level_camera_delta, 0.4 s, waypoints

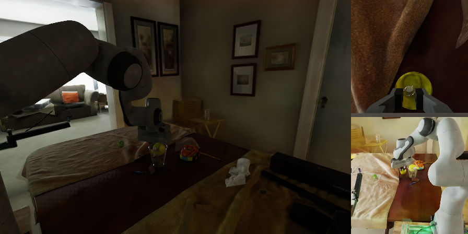R -119 433 894, 0 100 0, 95 0 -32, 17. Camera 480, 0 27 96, 100 0 0

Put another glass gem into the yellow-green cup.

R500498498500500500497
